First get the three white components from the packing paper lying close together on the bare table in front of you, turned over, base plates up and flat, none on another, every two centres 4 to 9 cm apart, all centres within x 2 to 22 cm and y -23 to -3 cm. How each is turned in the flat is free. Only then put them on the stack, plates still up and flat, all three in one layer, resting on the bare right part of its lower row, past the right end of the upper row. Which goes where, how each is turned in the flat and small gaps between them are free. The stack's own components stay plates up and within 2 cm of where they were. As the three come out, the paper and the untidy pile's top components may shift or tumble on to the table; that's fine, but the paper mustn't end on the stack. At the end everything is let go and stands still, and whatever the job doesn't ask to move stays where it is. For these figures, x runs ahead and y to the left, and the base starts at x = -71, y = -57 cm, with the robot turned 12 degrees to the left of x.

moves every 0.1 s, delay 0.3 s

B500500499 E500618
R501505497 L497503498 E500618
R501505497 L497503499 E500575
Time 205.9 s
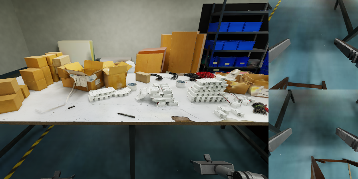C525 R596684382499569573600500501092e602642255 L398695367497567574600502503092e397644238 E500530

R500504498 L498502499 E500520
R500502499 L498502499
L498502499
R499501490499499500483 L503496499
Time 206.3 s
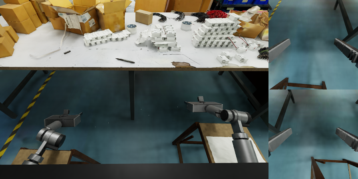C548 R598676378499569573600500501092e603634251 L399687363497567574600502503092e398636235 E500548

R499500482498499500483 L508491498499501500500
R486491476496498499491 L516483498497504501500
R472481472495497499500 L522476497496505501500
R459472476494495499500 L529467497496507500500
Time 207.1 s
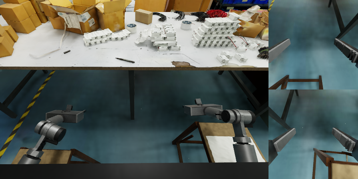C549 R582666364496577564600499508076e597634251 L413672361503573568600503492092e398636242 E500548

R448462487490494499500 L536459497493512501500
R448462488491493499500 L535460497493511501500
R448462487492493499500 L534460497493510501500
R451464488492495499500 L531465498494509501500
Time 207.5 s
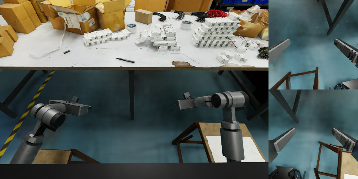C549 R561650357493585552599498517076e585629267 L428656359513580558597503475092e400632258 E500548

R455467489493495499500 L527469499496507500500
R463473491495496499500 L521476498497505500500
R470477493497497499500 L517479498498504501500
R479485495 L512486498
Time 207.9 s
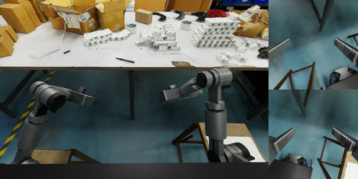C549 R540636352490591540597499525076e571619280 L441641358520585549593500462092e406625275 E500548

R485490497499499500500 L509490500
R494496498 L504496500
R499498499
hold
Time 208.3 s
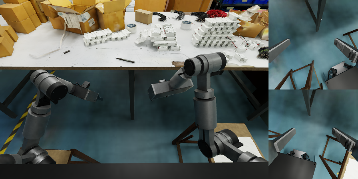C549 R530629349490592537596499528076e564612285 L447635357521586546591500458092e410621282 E500548

hold
R500493500e500493500 L500494500e499493501
R500486500e500486500 L500487500e499486501
R499483501e501481498 L500483500e500481498
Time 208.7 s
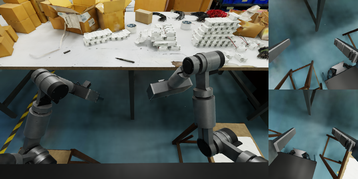C549 R530629349490592537596499528076e563610286 L447634357521586546591500458092e411620282 E500548

R500482500e501479498 L500481500e500478497
R500482500e501481499 L500482500e500480499
R500482500e500481500 L499482500e500481500
R500482500e501481499 L500483500e500480498
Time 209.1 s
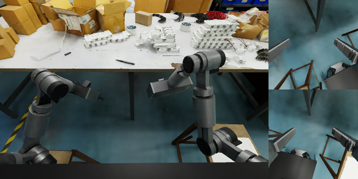C548 R530627349489592537596499529076e563610287 L447633357521586547591500459092e411620282 E500548

R500482500e501479498 L500482500e500479498
R500482500e500481499 L500482500e500480499
R500482500e500481500 L500482500e500481501
R500482500e500482500 L500482500e500481501
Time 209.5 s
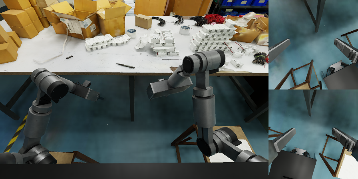C548 R535622350489592537596499529076e568604287 L452628357521586547591500459092e416615282 E500548

R500483500e501481498 L500483500e500480498
R500481500e501479498 L499482500e500479497
R500481500e501480500 L500482500e500480499
R500482500e500481500 L500482500e500481501
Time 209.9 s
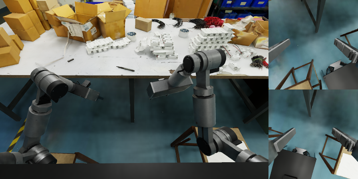C549 R529625351490592537596500527076e561608288 L446631360521586546591500458092e409618286 E500548

R500482500e500482500 L500482500e500481501
R500482500e500482500 L500482500e500481501
R500482500e500482500 L500482500e501481501
R500482500e500482500 L500482500e501481500
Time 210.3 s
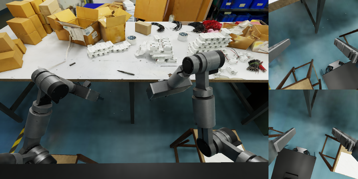C548 R528626351490592537596500528076e561608288 L446632359521586546591500459092e409619284 E500548

R500482500e500482500 L500482500e500481501
R500482500e500482500 L499482500e500481501
R500482500e500482500 L499482500e500481500
R500482500e500481500 L500482500e500481501
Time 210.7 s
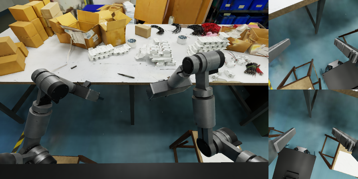C548 R529628350490592537596500528076e562611286 L447634358521586546591500458092e410621283 E500548

R500482500e500482500 L500482500e501481501
R500482500e500482500 L500482500e501481501
R500482500e500482500 L500482500e500481501
R500482500e500482500 L500482500e500481501
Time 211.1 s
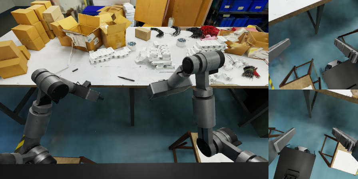C548 R532630351489592537596500529076e565612288 L450636358521586547591500459092e413622283 E500548

R500482500e500482500 L500482500e500481500
R500482500e500482500 L500482500e500481500
R500482500e500482500 L500482500e501481501
R500482500e500482500 L500482500e501482501
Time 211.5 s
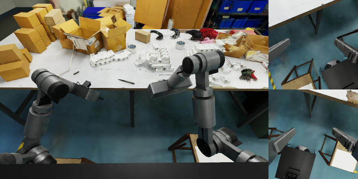C548 R530626350490592537596500527076e562608287 L448632359521586546591500458092e410618284 E500548

R500482500e500482500 L500482500e500481501
R500483500e502481498 L500483500e499480498
R500481500e501479498 L500482500e500478497
R500482500e500480499 L500482500e500480499
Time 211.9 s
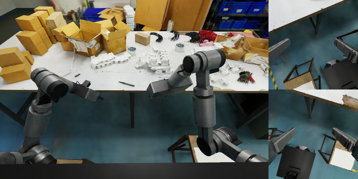C548 R532627352490592537596499527076e564610288 L449633360521586546591501458092e412620286 E500548

R500484500e500483500 L500484500e500483500
R500492500e501490498 L500491500e500489498
R500496500e501494499 L500496500e500494498
Re501498499 Le500498499
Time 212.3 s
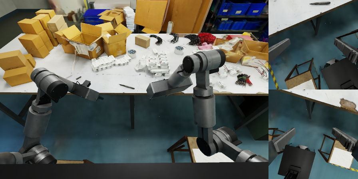C548 R533626351490592537596499528076e566609288 L450632358520586546591500459092e414619284 E500548

Re500498499 Le500498499
Re500498499 Le500498499
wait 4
B505499500
B510498500
B515497500
B518496500
B518496500
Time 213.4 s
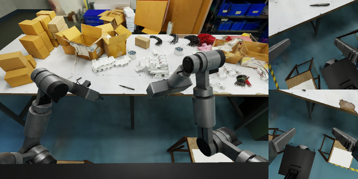C548 R532628354490592537596499528076e564610291 L449634362521586546591500458092e412621288 E500548

B518496500
B518496500
B518496500
B518496500
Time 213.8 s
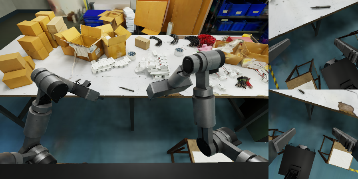C548 R530628352490592537596499528076e563610288 L448634360521586546591500459092e411620285 E500548

B518495500
B518495500
B518495500
B518496500
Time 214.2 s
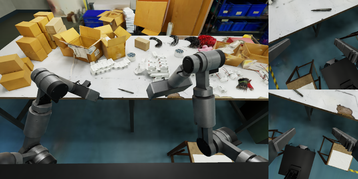C548 R530626354489592537596499529076e563609291 L447632361520586547591500459092e411619286 E500548

B518496500
B518496500
B518496500
B518496500
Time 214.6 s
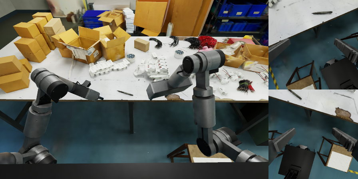C549 R532630350490592537596499528076e565612287 L449636358521586546591500459092e413622284 E500548

B518496500
B518495500
B519495500
B519495500
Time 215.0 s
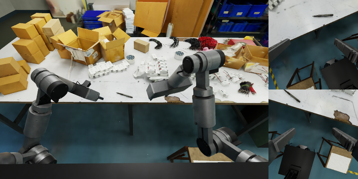C548 R532623353490592537596499528076e564606290 L449629362521586546591500458092e412616287 E500548

B519496500
B518496500
B518496500
B518496500
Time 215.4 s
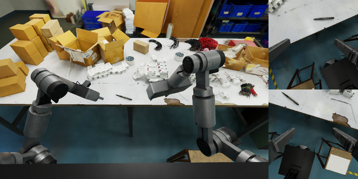C548 R530628352490592537596499528076e563611289 L448634360521586546591500459092e411621286 E500548

B518496500
B518495500
B518495500
B518495500
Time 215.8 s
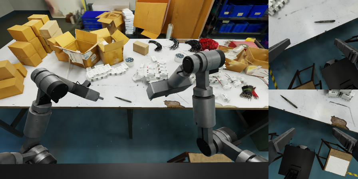C548 R532628351490592537596499528076e564611288 L449634359521586546591500459092e412621284 E500548

B518496500
B518496500
B518496500
B518496500
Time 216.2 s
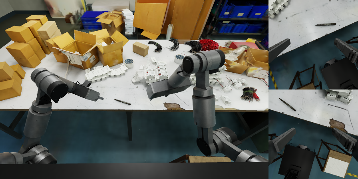C548 R531626353490592537596499527076e562608290 L448632362521586546590500457092e410619289 E500548

B518496500
B518496500
B518495500
B518495500
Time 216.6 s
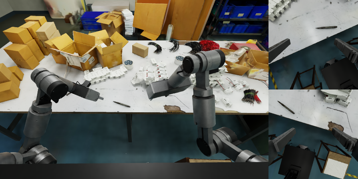C548 R523631352490592537596499527076e554614289 L440637361521586546591500458092e402624287 E500548

B519495500
B519496500
B519496500
B518496500
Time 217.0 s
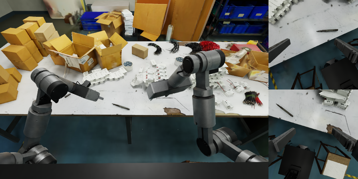C548 R531623350490592537596499528076e563605287 L448629358521586546591500458092e411616284 E500548

B518496500
B518496500
B518496500
B518495500
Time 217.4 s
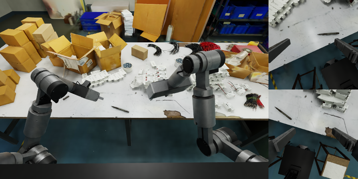C549 R530626352490592537596499528076e563609288 L448632360521586546591500458092e411619286 E500548

B518495500
B518495500
B518496500
B518496500
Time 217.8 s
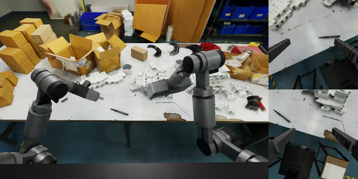C549 R528630348490592537596499528076e560613285 L445636356521586546591500459092e408623282 E500548

B518496500
B518496500
B518495500
B518495500
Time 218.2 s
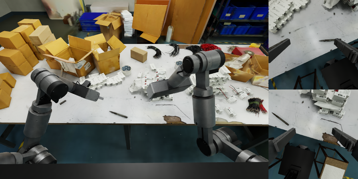C548 R525628348490592537596499528076e558610285 L442634356521586546591500459092e406621282 E500548

B518495500
B518496500
B518496500
B518496500
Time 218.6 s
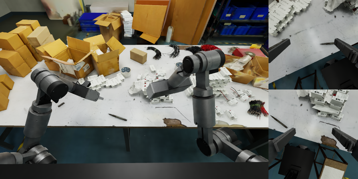C547 R534623356490592537596499528076e567606293 L452629364521586546591500459092e415616290 E500548

B518496500
B518496500
B518496500
B518496500
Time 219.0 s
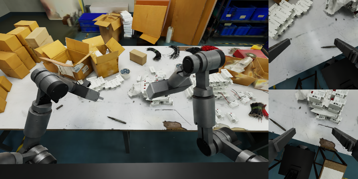C548 R531626352489592537596499529076e564609289 L448632359520586547591500460092e412619284 E500548

B519495500
B519495500
B519495500
B518496500
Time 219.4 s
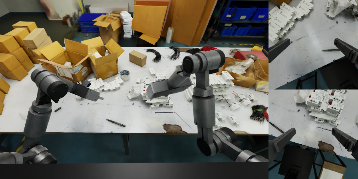C548 R531627351490592537596499527076e563609288 L449632360521586546591500458092e411619286 E500548

B518496500
B518496500
B518496500
B518495500
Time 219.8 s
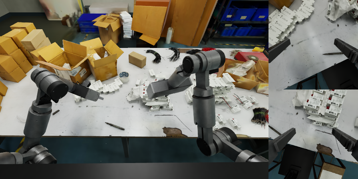C548 R529625353490592537596499528076e561608289 L447631361521586546591500458092e409618287 E500548

B518495500
B518495500
B518496500
B518496500
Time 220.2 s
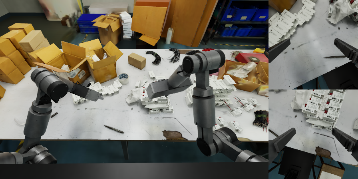C548 R528630355489592537596499529076e561613292 L445636362520586547591500460092e409623287 E500548

B518496500
B518496500
B518496500
B518496500
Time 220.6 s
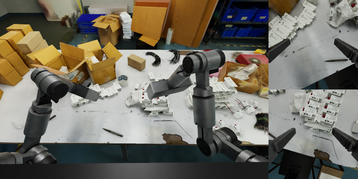C548 R531626352490592537596499528076e563608288 L448632359521586546591500459092e411618285 E500548

B518496500
B518495500
B518495500
B518495500
